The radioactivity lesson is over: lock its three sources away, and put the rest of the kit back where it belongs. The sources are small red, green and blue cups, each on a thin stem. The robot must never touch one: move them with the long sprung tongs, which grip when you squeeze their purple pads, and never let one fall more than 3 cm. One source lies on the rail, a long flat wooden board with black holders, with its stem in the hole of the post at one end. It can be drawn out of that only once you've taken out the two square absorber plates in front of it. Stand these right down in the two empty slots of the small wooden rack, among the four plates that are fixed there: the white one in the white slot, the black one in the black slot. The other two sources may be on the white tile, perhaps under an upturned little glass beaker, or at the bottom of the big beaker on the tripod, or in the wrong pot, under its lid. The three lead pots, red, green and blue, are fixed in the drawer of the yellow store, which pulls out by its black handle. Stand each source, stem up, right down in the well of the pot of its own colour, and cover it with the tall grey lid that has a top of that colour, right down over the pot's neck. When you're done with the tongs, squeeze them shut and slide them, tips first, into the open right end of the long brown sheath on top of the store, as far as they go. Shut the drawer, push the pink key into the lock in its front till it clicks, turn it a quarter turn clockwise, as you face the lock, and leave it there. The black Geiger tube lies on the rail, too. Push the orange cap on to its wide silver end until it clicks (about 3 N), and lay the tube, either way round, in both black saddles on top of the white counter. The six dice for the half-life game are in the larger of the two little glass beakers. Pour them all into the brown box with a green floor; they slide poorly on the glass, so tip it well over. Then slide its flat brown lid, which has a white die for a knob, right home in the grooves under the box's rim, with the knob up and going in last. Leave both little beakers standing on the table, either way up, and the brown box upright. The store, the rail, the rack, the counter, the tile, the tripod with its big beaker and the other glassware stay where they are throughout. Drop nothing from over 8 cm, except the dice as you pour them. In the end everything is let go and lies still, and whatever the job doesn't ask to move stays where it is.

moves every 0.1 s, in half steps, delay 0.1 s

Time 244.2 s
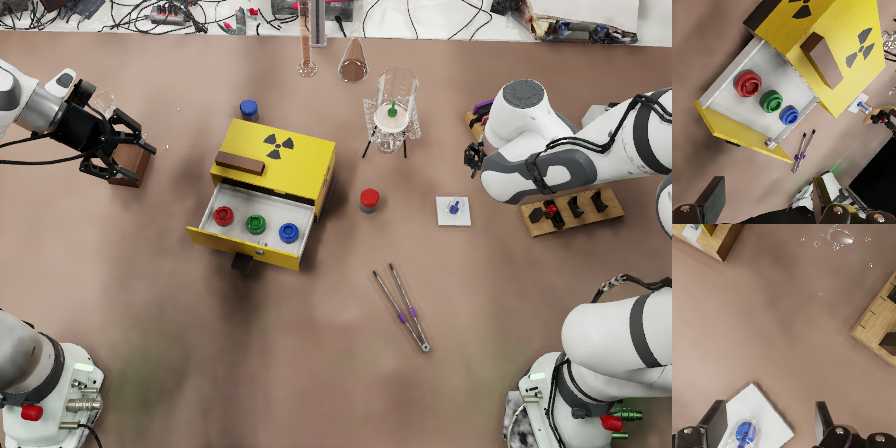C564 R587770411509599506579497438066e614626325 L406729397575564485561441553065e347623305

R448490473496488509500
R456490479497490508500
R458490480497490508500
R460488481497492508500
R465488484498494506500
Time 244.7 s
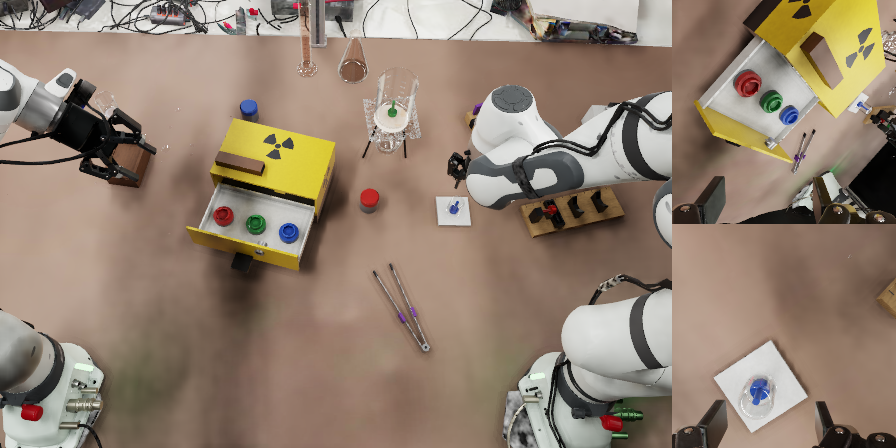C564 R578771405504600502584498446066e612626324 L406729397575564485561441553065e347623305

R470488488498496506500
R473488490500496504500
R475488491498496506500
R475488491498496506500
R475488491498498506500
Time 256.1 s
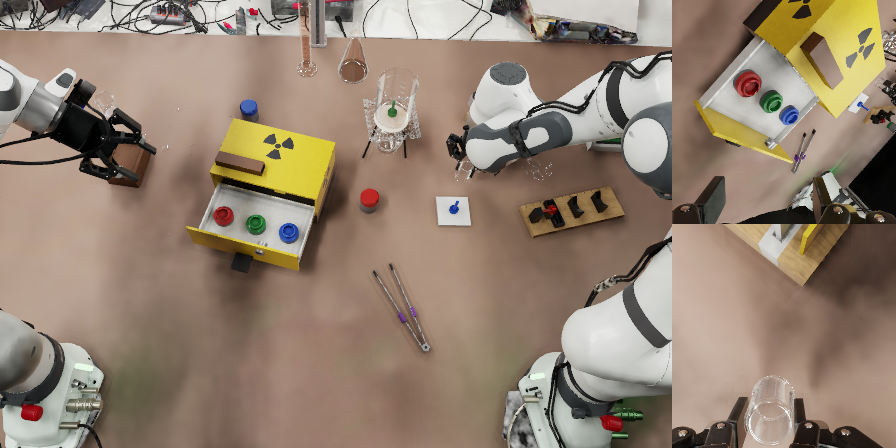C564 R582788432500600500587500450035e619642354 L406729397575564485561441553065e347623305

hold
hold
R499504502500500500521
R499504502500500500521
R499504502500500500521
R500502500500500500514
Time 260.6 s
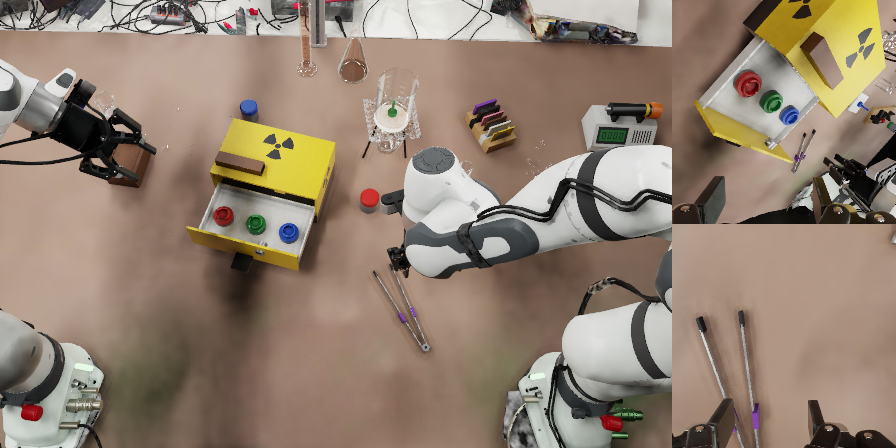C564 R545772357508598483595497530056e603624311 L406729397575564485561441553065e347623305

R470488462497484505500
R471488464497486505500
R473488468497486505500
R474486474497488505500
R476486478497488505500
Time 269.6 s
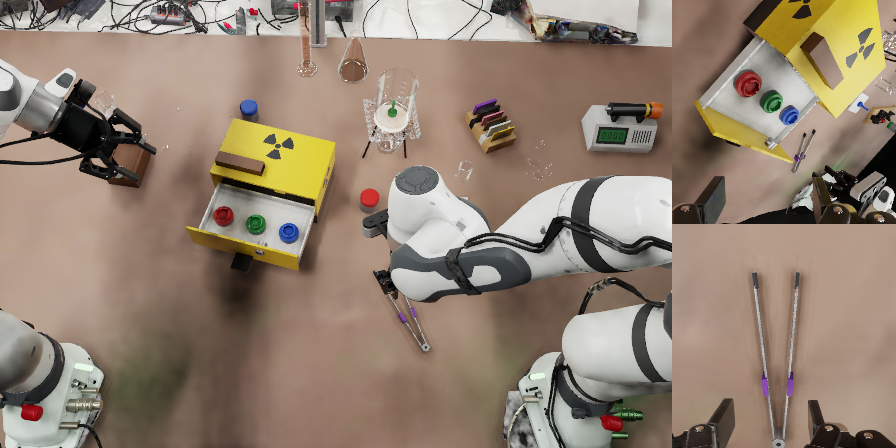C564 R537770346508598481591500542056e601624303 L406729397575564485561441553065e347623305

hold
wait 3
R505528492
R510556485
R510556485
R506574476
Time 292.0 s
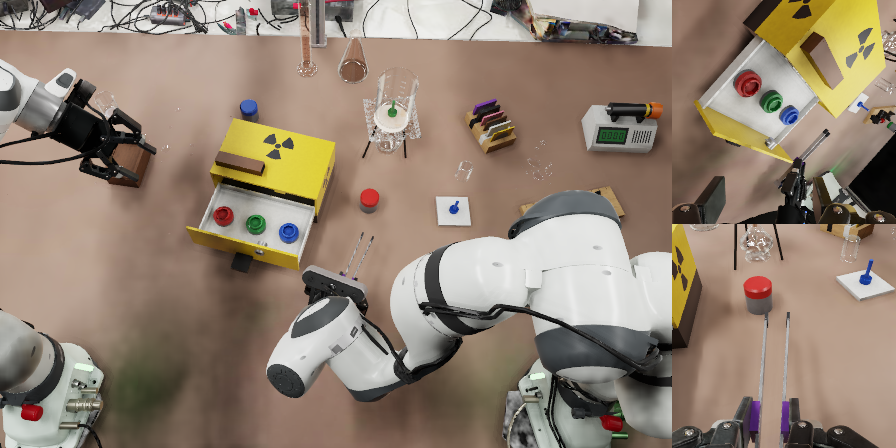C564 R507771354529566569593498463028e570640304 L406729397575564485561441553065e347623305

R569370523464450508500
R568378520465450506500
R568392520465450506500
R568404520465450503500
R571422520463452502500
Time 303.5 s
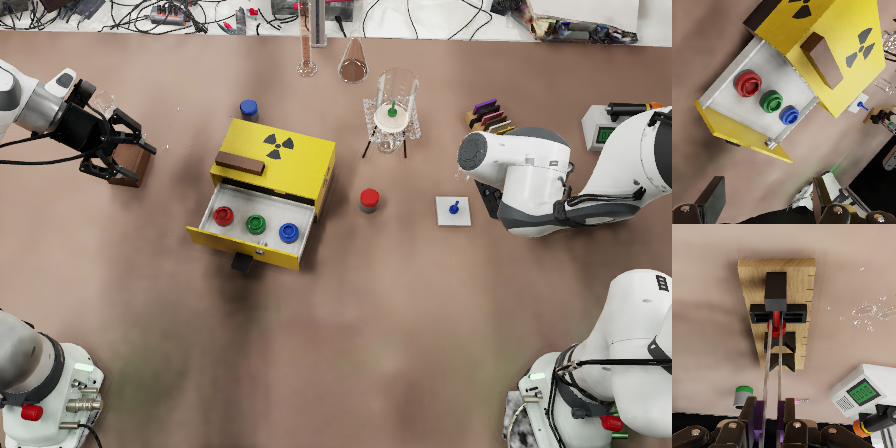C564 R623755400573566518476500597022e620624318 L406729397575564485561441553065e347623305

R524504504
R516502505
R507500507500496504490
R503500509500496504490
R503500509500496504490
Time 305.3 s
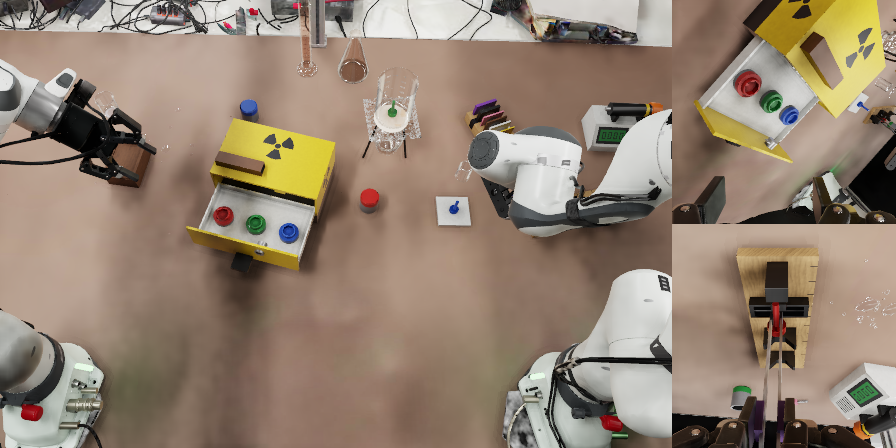C564 R627755401572567518475501597022e625624317 L406729397575564485561441553065e347623305

R502412501
R472418499499502509490
R444430495499504516490
R439450491496504517490
R423468486495506516490
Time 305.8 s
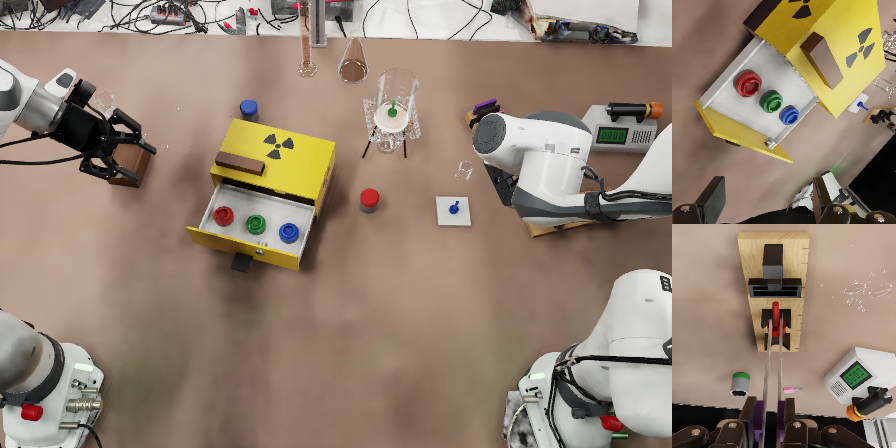C564 R624743402570569519474499597022e637625313 L406729397575564485561441553065e347623305

R414480482492508516490
R402488482492508516490
R394488484492506516490e450490511
R390490486494506517490e442490508
R392492490495506516490
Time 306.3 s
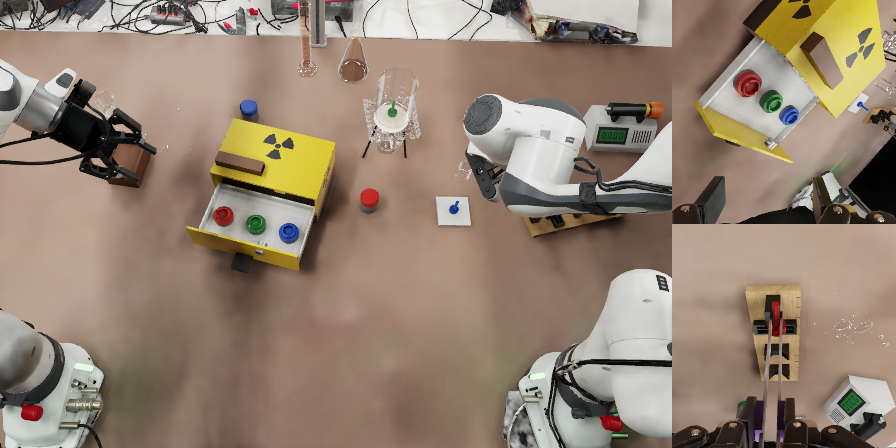C564 R609741399560579515477499597022e639626313 L406729397575564485561441553065e347623305

R393496492493508515490
R392500494494508513490
R392500497494508513490
R390500498495506511490
R388502496494506513490
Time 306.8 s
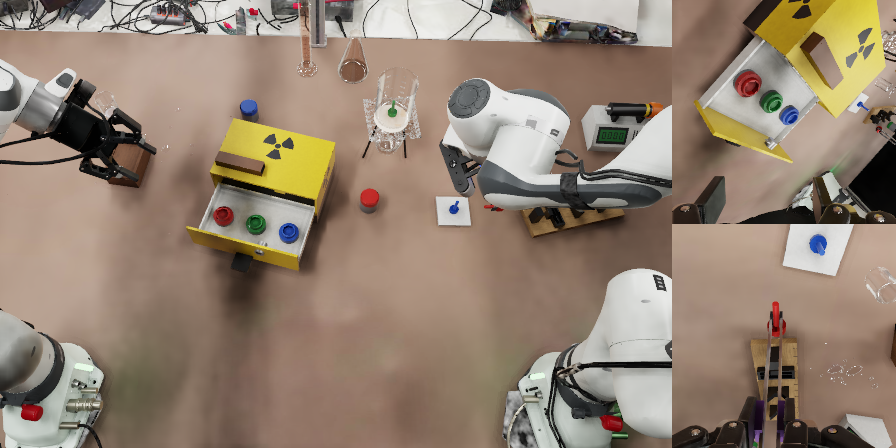C564 R591740396549587511480499598022e634625314 L406729397575564485561441553065e347623305

R389502495496506514490
R389502495496508514490
R389502495496508514490
R389502495496508514490
R388504496496506514490
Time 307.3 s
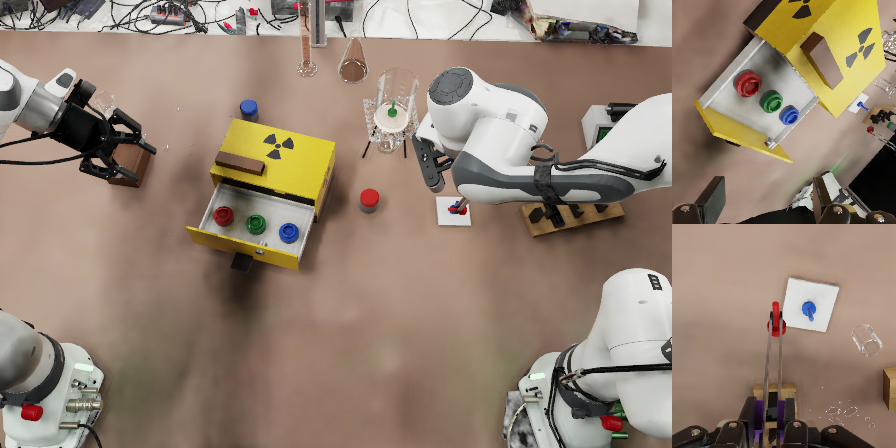C564 R573739394538592507483499598022e627624316 L406729397575564485561441553065e347623305

R385504497496506514490
R387506498496506514490
R385506497497506515490
R385506497497506515490
R386508495497506515490
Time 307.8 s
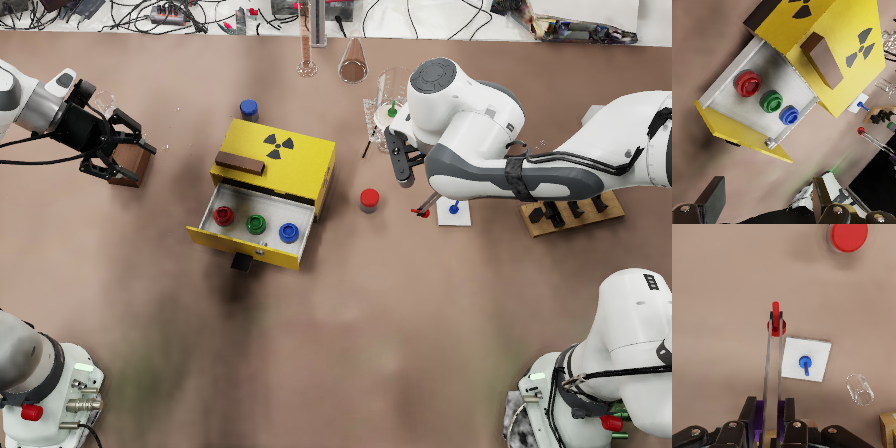C564 R555739393525597504485500599022e619624316 L406729397575564485561441553065e347623305

R385508497497506515490
R383508496497506515490
R385508497497506515490
R383508496499506516490
R379510495499506516490
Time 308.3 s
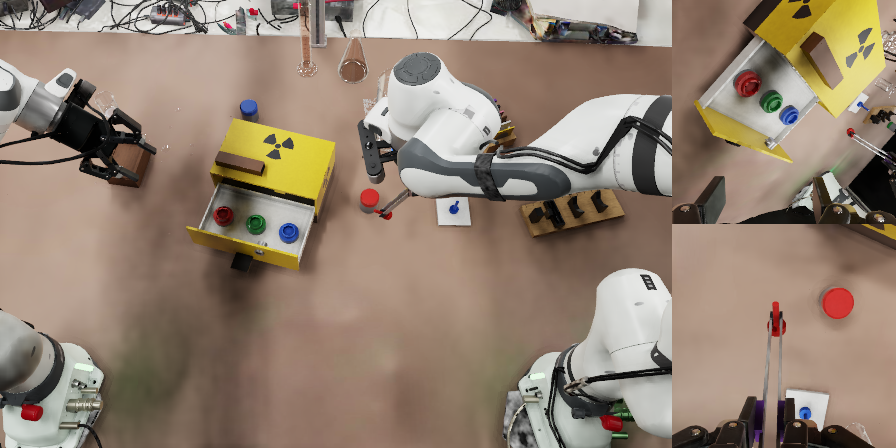C564 R537738391513599501488500599022e610624315 L406729397575564485561441553065e347623305

R380510494499506516490
R380512494499506516490
R380512494499506516490
R380514494499506516490
R378514493499506516490
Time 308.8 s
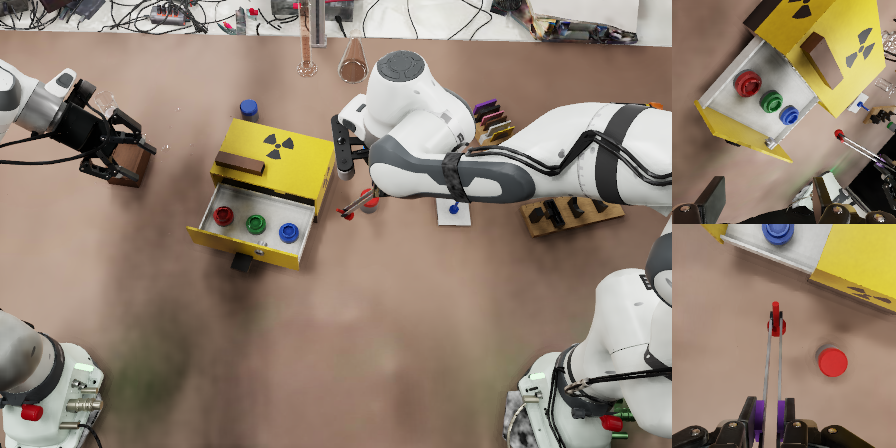C564 R519738389500600500491500600022e601625314 L406729397575564485561441553065e347623305

R377516494498506518490
R377516494500506519490e423526500
R377518494500506519490e425528501
R377518494500506519490
R380520494498506518490
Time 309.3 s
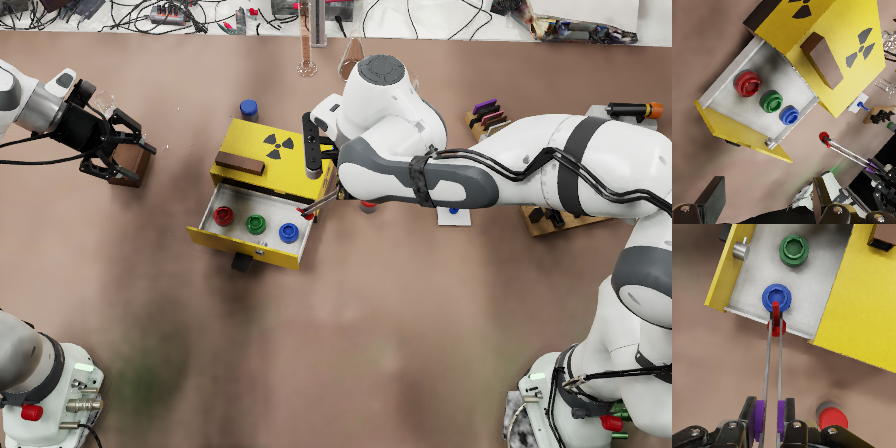C564 R500737387486599500493499600022e593628313 L406729397575564485561441553065e347623305

R407522497497504512490
R405524496497504512490
R398524496497506515490
R385524494498506518490
R404526493499504513490
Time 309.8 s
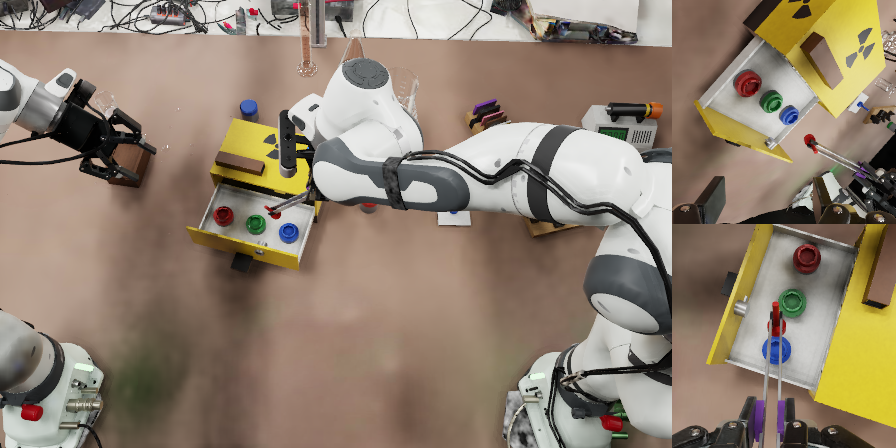C564 R485736386476597499496500600022e586630313 L406729397575564485561441553065e347623305

R402530493497504515490
R402532493497504515490
R402530493497506515490
R409532493499504513490
R429532495498504511490
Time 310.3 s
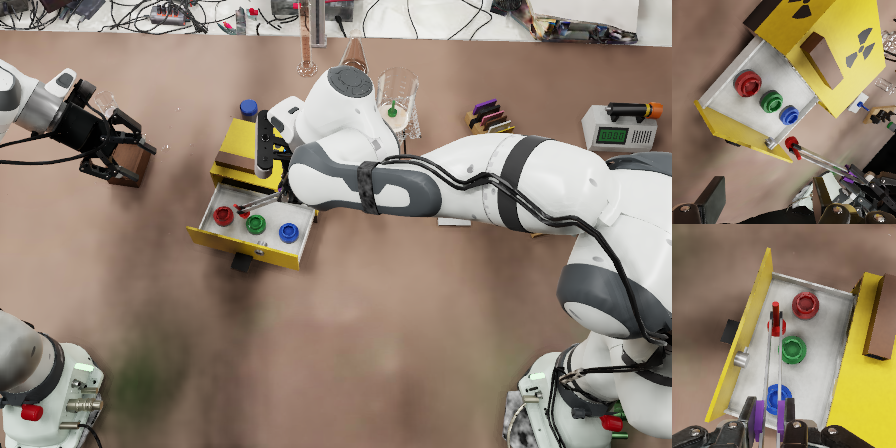C564 R471736385467594500498499600022e580634313 L406729397575564485561441553065e347623305

R444542495497502508490
R457550496497502505490
R462552497
R463552495
R463550495
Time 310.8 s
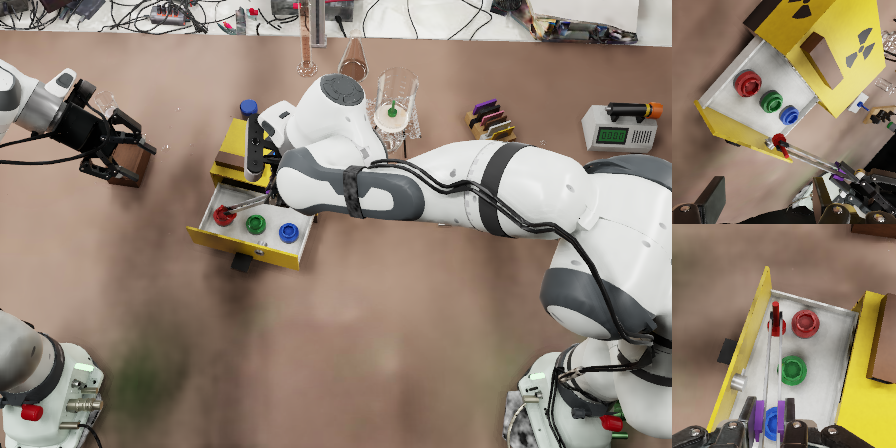C564 R466739385463593500498499600022e576636314 L406729397575564485561441553065e347623305

R464550493498502503490e465526513
R464548493497502505490e467526514
R467550493497504505490
R471544493496502502490
R474538493
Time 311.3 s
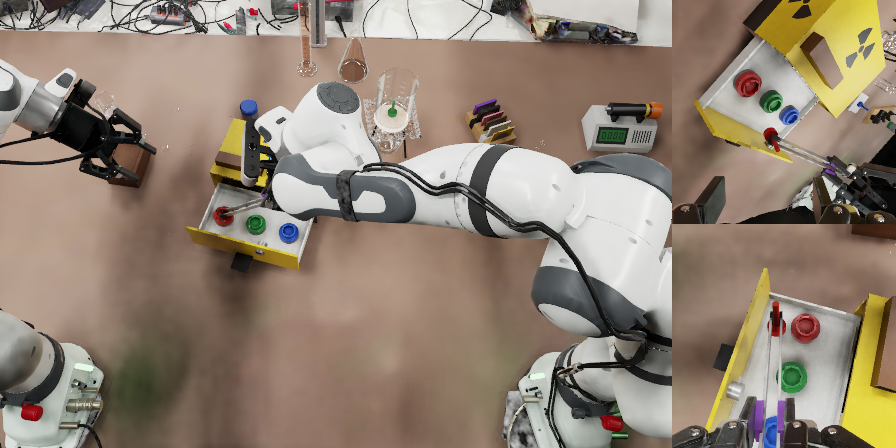C564 R463742385462592501499498600022e574637315 L406729397575564485561441553065e347623305

R475534491
R477532492
R477532492
R479530496
R484522499
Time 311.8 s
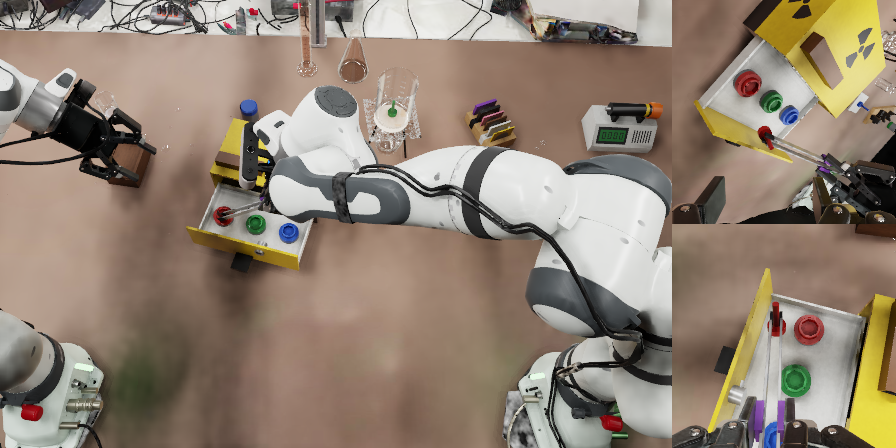C564 R462745384462592500499500600022e572639315 L406729397575564485561441553065e347623305

R490512501
R496500502
R502492501
R504490498
R505492496
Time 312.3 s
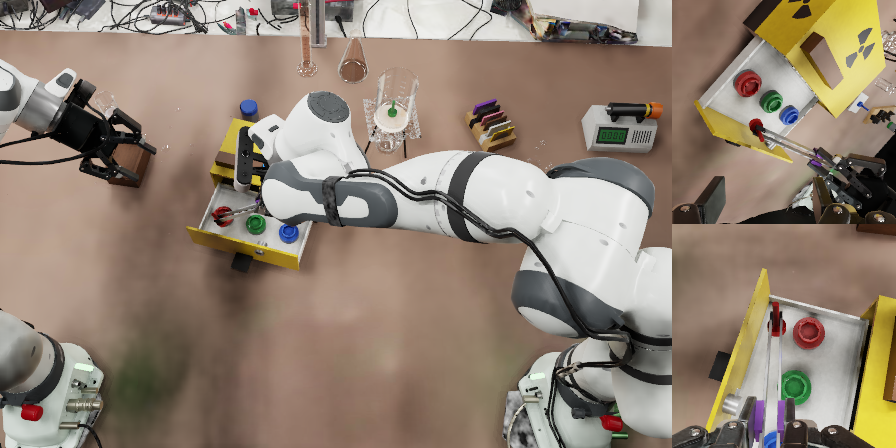C564 R459747385462592500499500600022e569641316 L406729397575564485561441553065e347623305

R506494494
R507496493
R507496493
R507496493
R507496493
R507498493
R507500493
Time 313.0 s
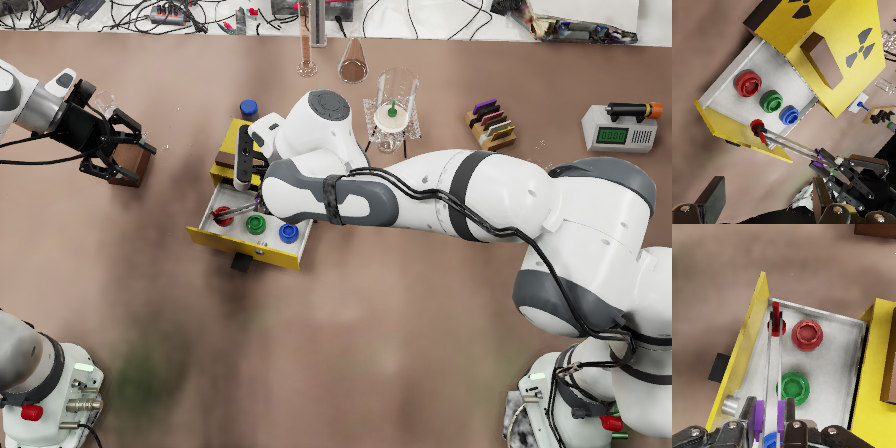C564 R459746385461592500499499600022e570641316 L406729397575564485561441553065e347623305

R506502494
R505502496
hold
hold
hold
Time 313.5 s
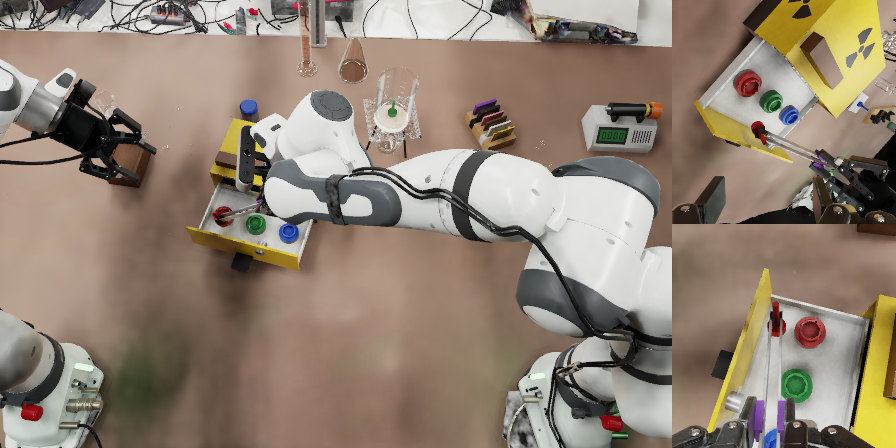C564 R460747384461592500499500600022e570640316 L406729397575564485561441553065e347623305

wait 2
R496504517
R495508533502500497490
R495512549
R491516561505500496490
R487518561506500494490
R481524555506500494490
R478528548506500494490
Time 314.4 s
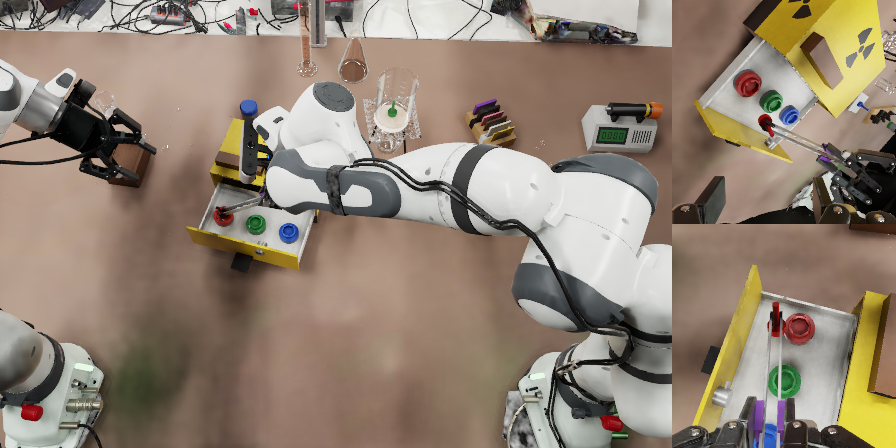C564 R461747389462592500499500600022e570641317 L406729397575564485561441553065e347623305

R479530544506500494490
R481528540506500494490
R480528535505500496490
R480528530
R478528526
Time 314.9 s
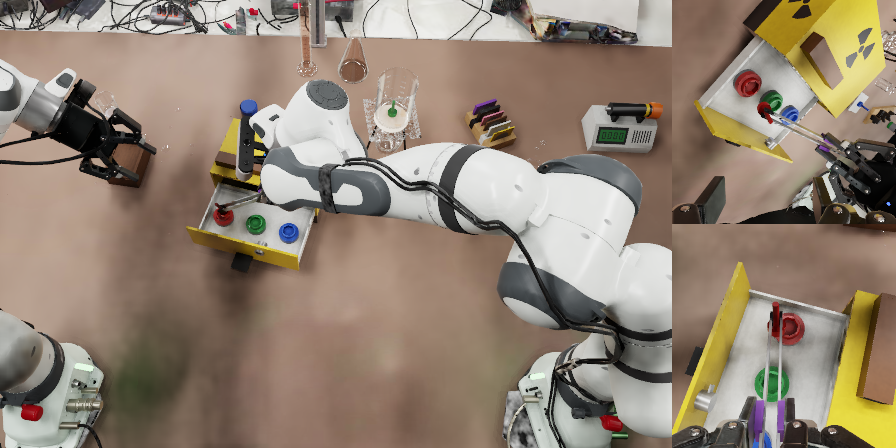C564 R460749392463593501499499600022e567644319 L406729397575564485561441553065e347623305

R479526525
R480522523
R483518522
R484514521
R484512521
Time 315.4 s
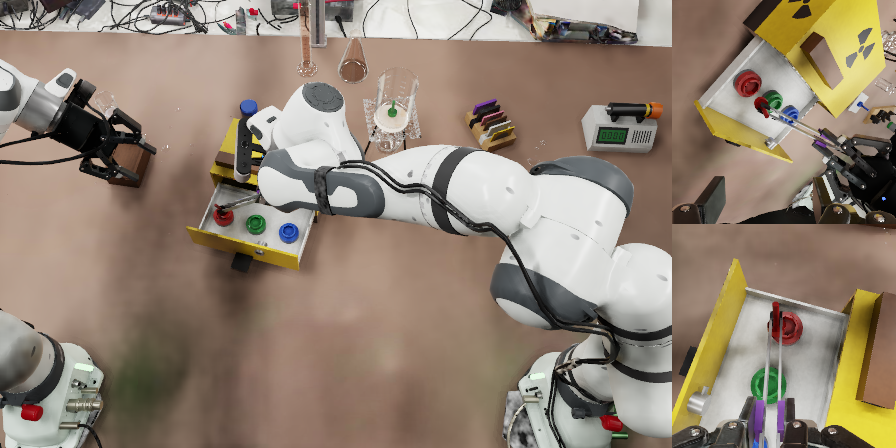C564 R459751393464593501499498600022e565646319 L406729397575564485561441553065e347623305

R486512517
R490510512
R494508506
R496502500
R499496497
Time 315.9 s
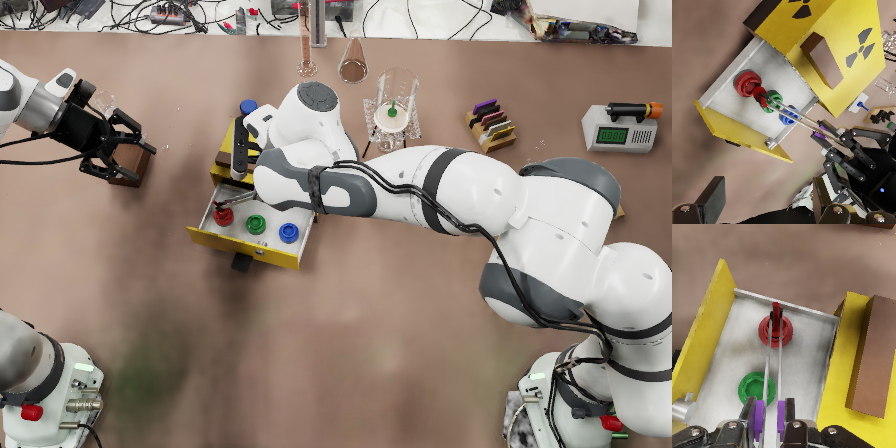C564 R457753396464593503499497600022e563648320 L406729397575564485561441553065e347623305

R500494496
R503494495
R505496496
R505496496
R505496496
R505496496
R505496496
R505496496
R505498496
R505498496
R505500496
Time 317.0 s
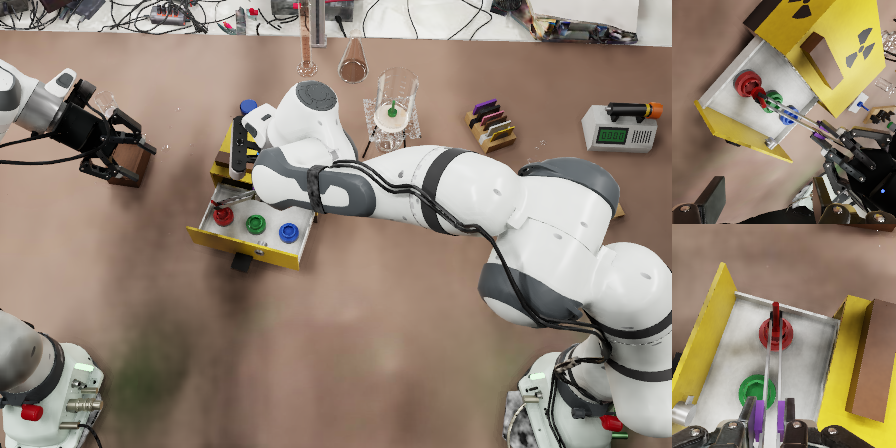C564 R457753396464593502499497600022e563648320 L406729397575564485561441553065e347623305

R505500496
R504502498
hold
hold
hold
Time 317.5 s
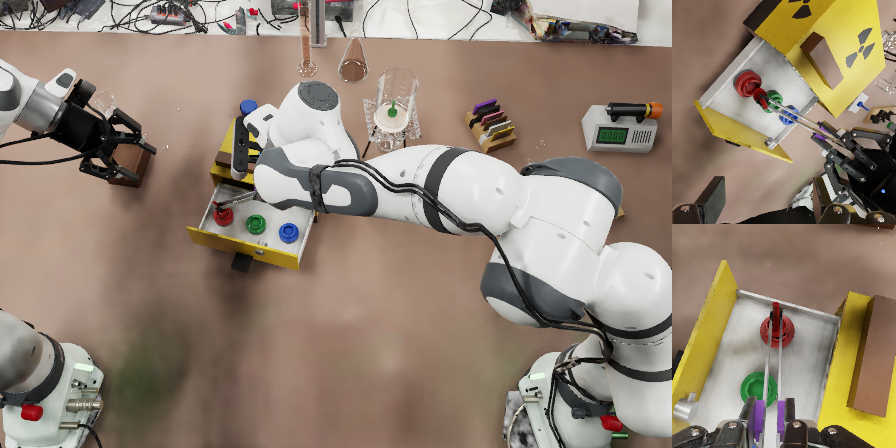C564 R458753395464593502499498600022e563648320 L406729397575564485561441553065e347623305

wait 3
R497504501
R496510502
R496516502
R495522504
R492520505
R487520508
R488516511
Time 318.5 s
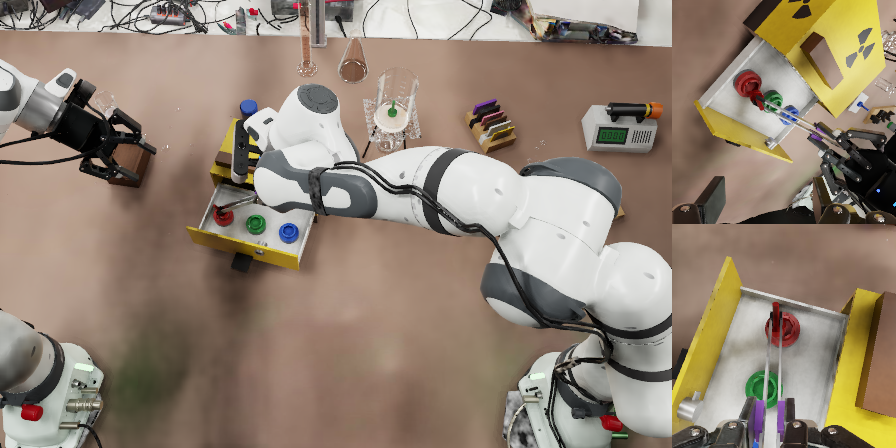C564 R458754394465594501499499600022e563648320 L406729397575564485561441553065e347623305

R489516514
R489514514
R490514515
R490514515
R490514515
R491516513
R491514511
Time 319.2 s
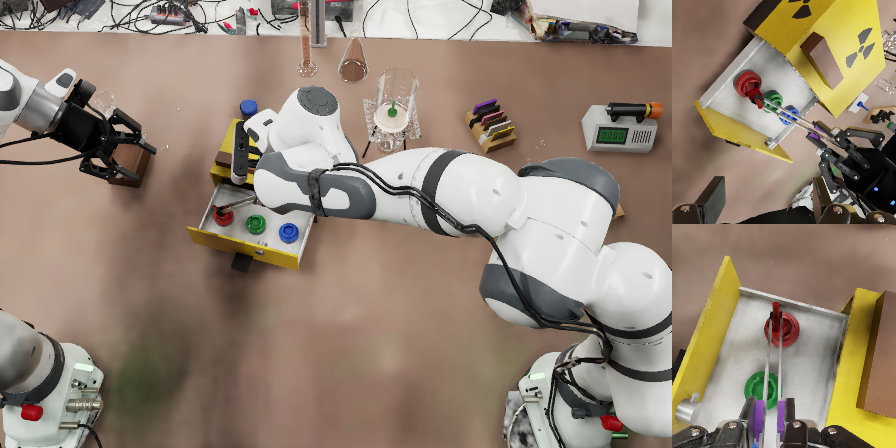C564 R458755394464593501499498600022e563648320 L406729397575564485561441553065e347623305

R490510508
R492508505
R496506502
R496506502
R497502501
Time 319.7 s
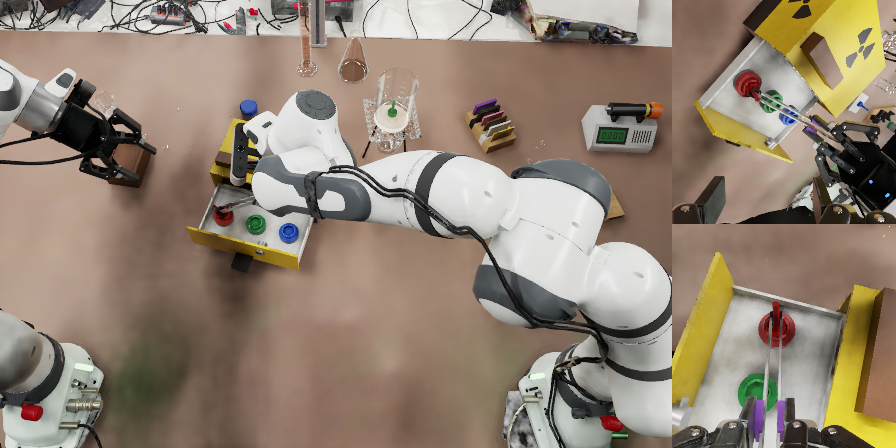C564 R457758395464593502500498600022e562650321 L406729397575564485561441553065e347623305

R499500502
hold
hold
R499500502500496500514
R497500501500496500506
R497498501500498500506
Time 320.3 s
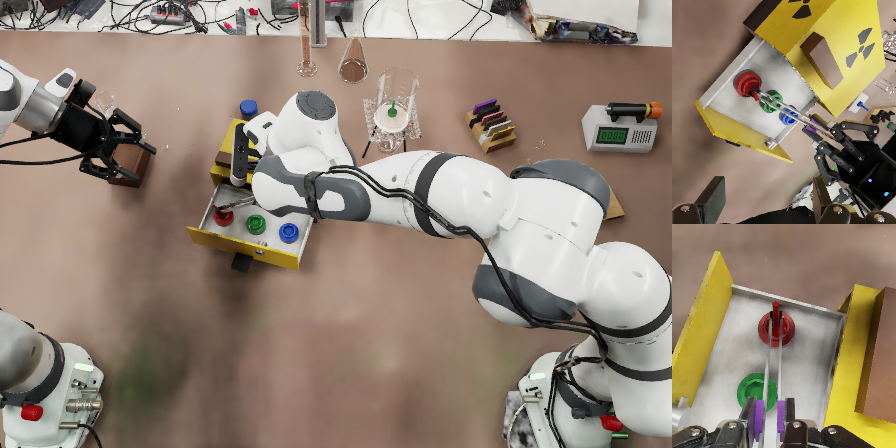C564 R457758395464593502500497600026e561650321 L406729397575564485561441553065e347623305

hold
hold
hold
hold
hold
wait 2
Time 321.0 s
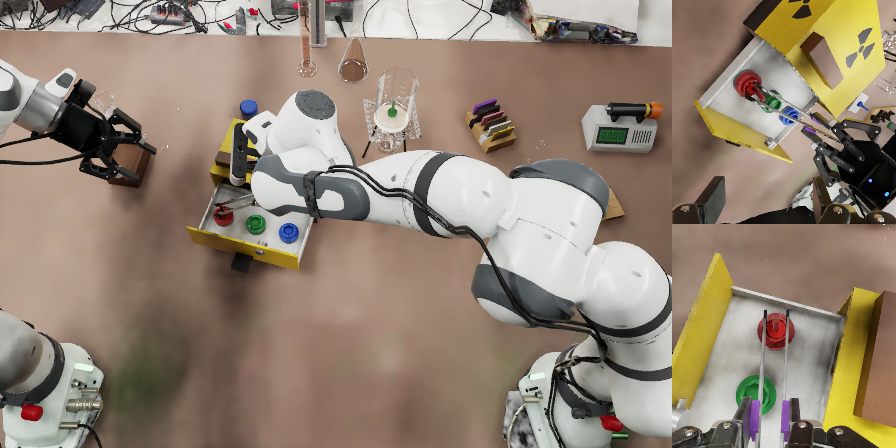C564 R456758395464593502499497600028e561650321 L406729397575564485561441553065e347623305

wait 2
R502474501
R502450501
R515416503501496498500
R533390505500494496500
R563396505502486494500
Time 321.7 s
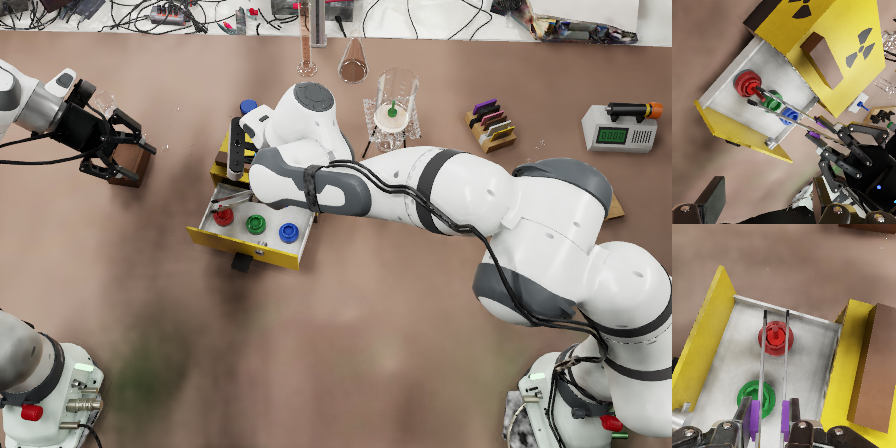C564 R455753396463593501497498600028e562649321 L406729397575564485561441553065e347623305

R587412506501482491500
R601436506502478489500
R615460506503476488500
R620474506503474488500
R621480505503474488500
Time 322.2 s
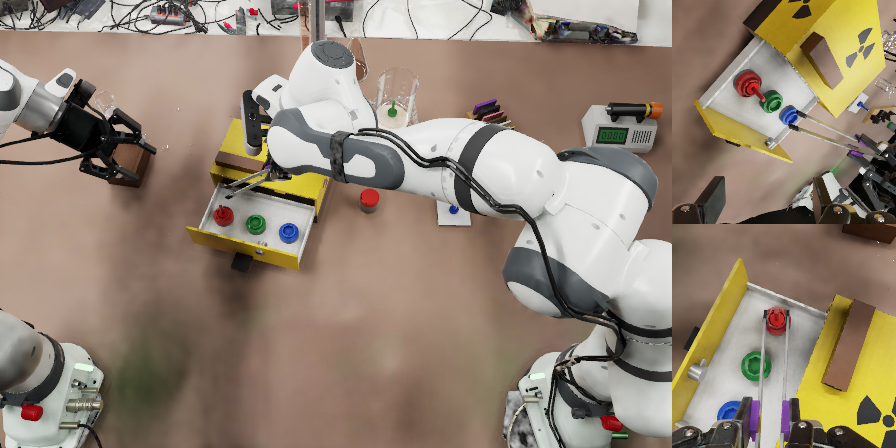C564 R467738400467594498485497599028e571642321 L406729397575564485561441553065e347623305

R622486503503472488500
R622488503503472488500
R620492502503472488500
R620494502505472489500
R620496502505472489500
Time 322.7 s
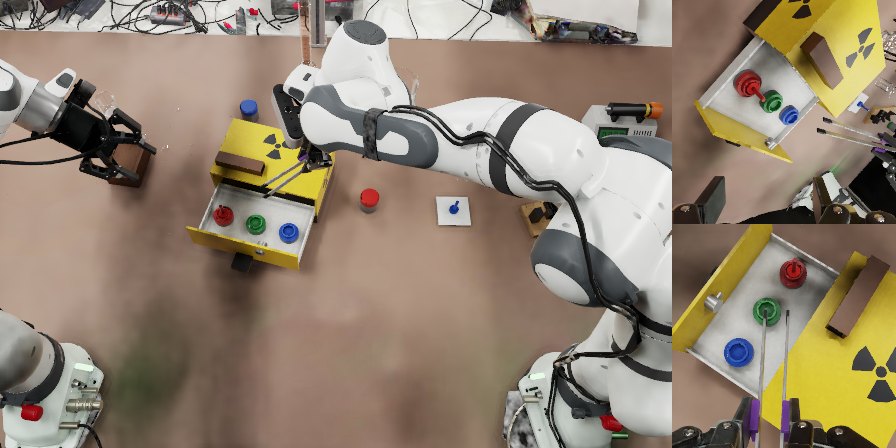C564 R485737404473596494468497595028e579637322 L406729397575564485561441553065e347623305

R619496501504474491500
R621496500504474491500
R620496502505472489500
R619496501505472489500
R617494500504472491500e568470494
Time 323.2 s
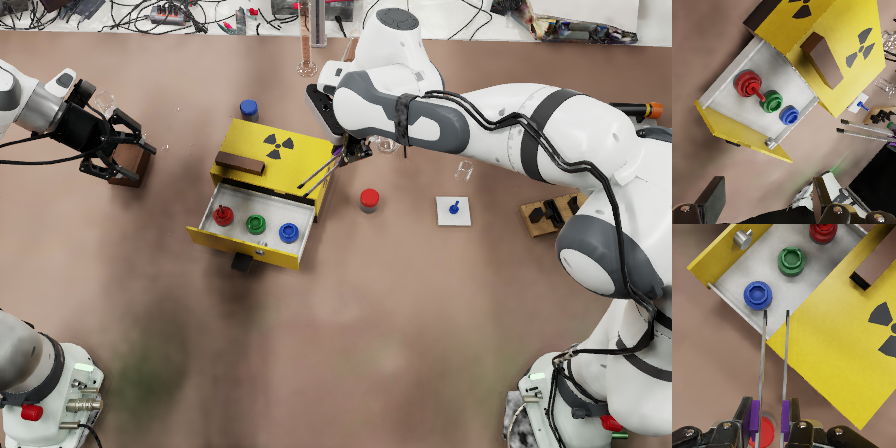C564 R503737408479598492453497588028e586633323 L406729397575564485561441553065e347623305

R617494500504472491500e569470492
R615494499505472492500
R615494499505472492500
R612494496507472493500
R609494494507472493500
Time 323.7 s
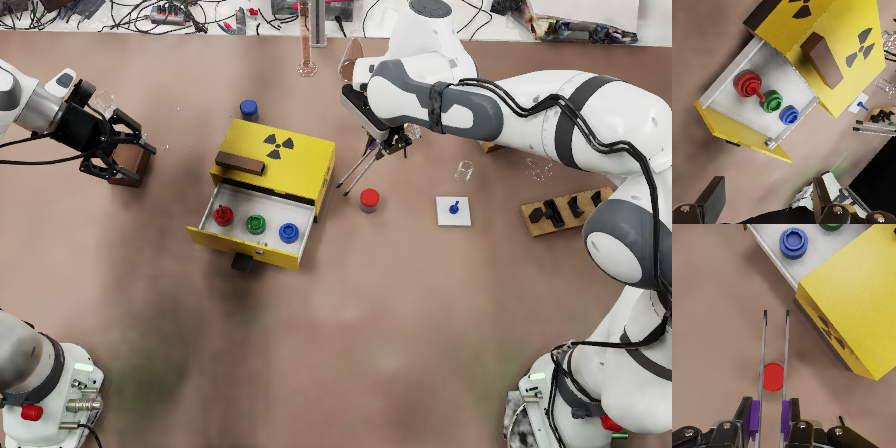C564 R522737412486599492438497578028e593630323 L406729397575564485561441553065e347623305

R610496495507472493500
R614496497508472491500
R614496497508472491500
R613496499507472493500
R611496498507472493500
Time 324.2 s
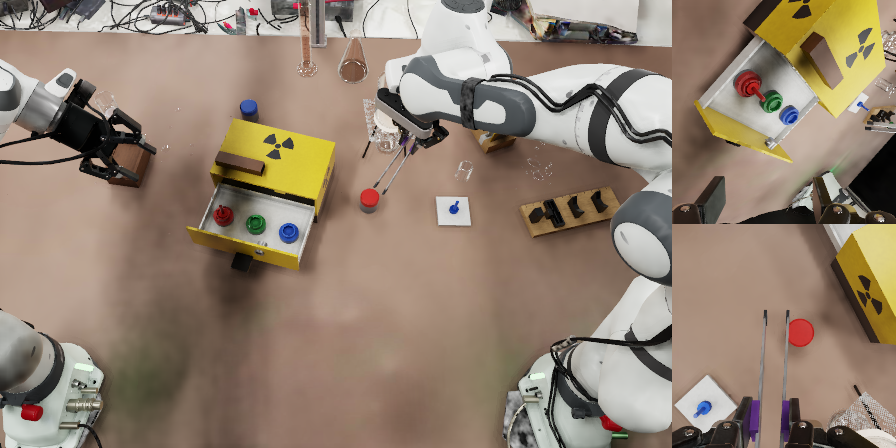C564 R540737416491599494425498567028e601627322 L406729397575564485561441553065e347623305

R608496499507472493500
R608502499507472493500
R606508498509470494500
R604512498509470494500
R600520500510472495500
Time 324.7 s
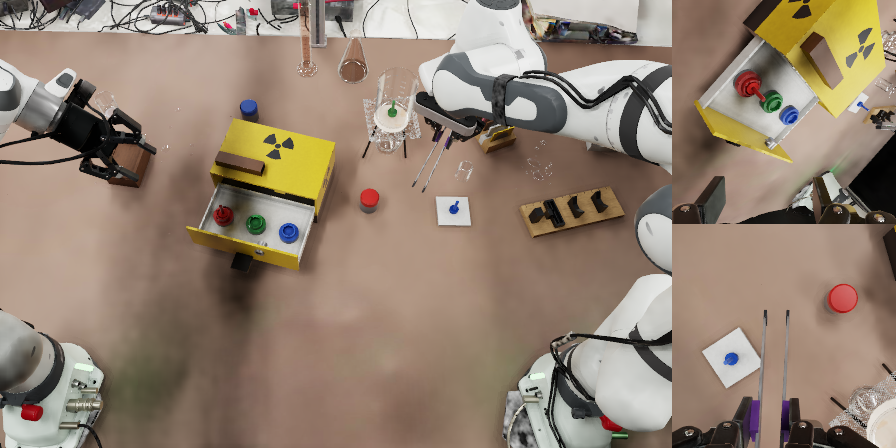C564 R558738419496600496415499553028e607626321 L406729397575564485561441553065e347623305

R593526500511474498500
R582528498511476498500
R567524496509480497500
R546526492508484498500
R531526489507488500500
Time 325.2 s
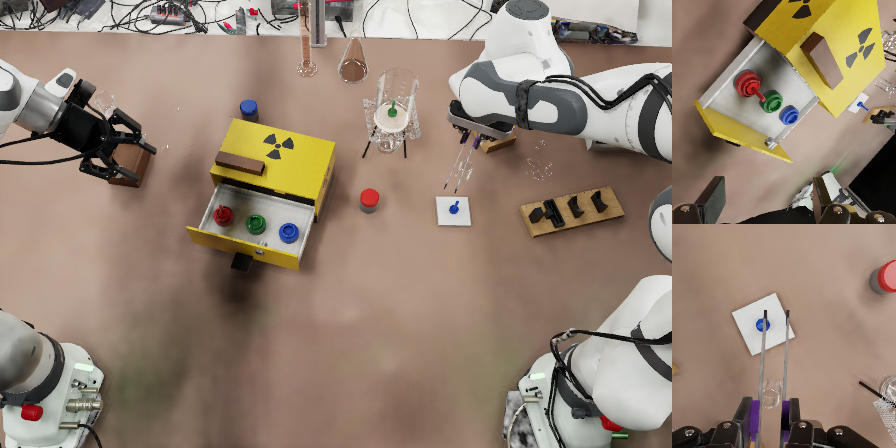C564 R574743422499600499409500541028e610625321 L406729397575564485561441553065e347623305

R521526490507490500500
R518524490506492499500
R515522491506494499500
R516522494506494499500
R515524495506496499500
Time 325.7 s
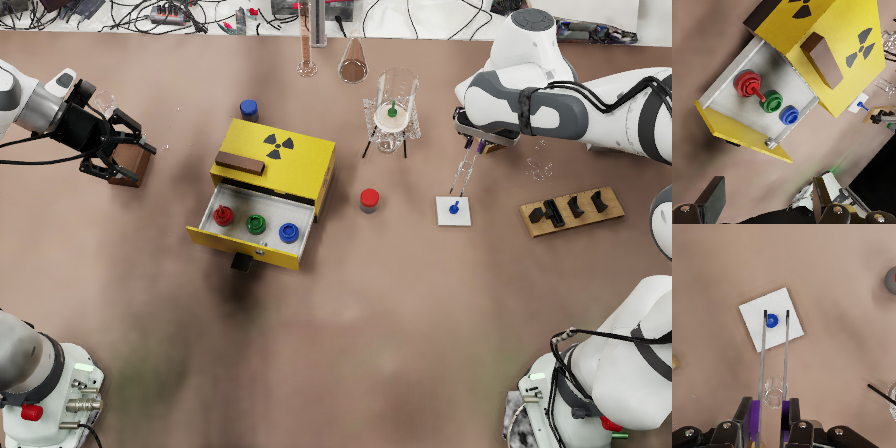C564 R576746422499600500407499537028e611625321 L406729397575564485561441553065e347623305

R517526496504496498500
R514524497
R511518498
R508514498
R506512499
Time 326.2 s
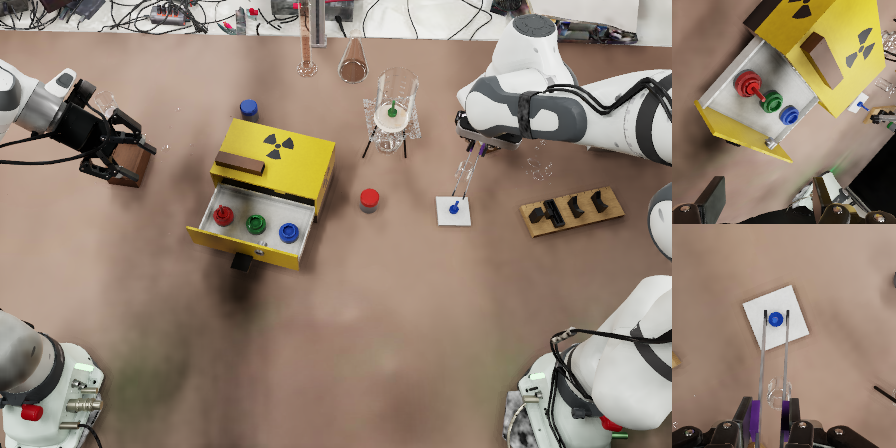C564 R578749421499600500406499535028e611625321 L406729397575564485561441553065e347623305

R506510499
R506510499
R505510496
R505506496
R504502498
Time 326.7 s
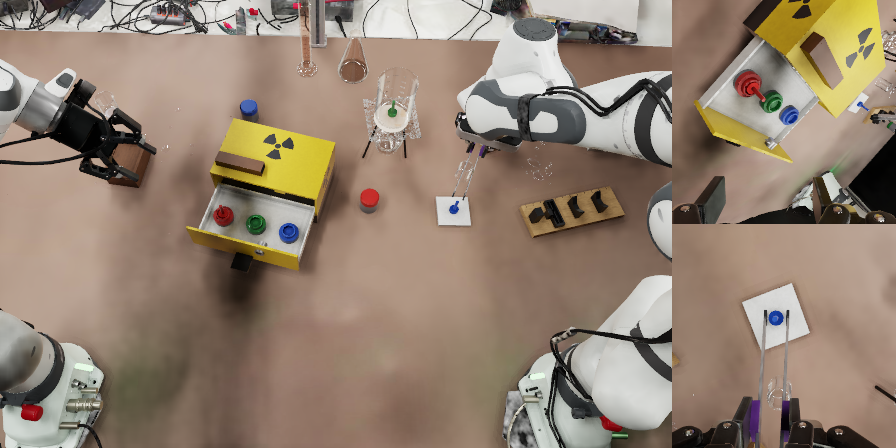C564 R578750421499600501406499535028e610625321 L406729397575564485561441553065e347623305

hold
hold
hold
hold
R498496499
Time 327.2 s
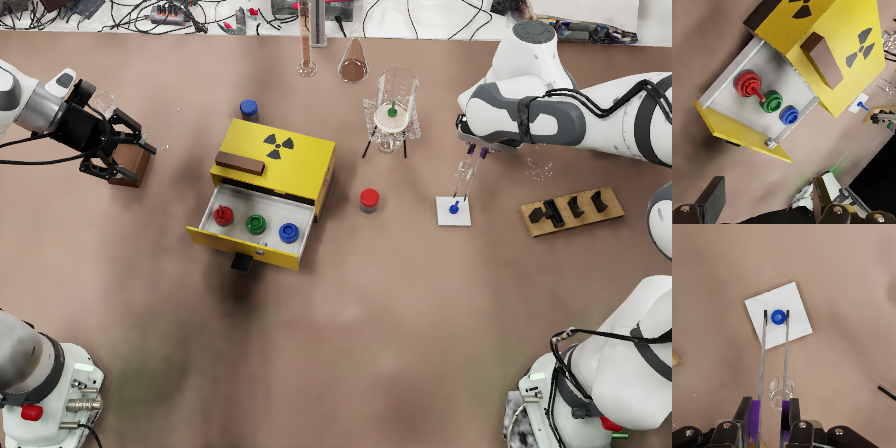C564 R579751421500600502406499534028e611625321 L406729397575564485561441553065e347623305

R498496499
R498496499
R498496499
R498496499
R498496499
R498496499
R498496499
R498496499
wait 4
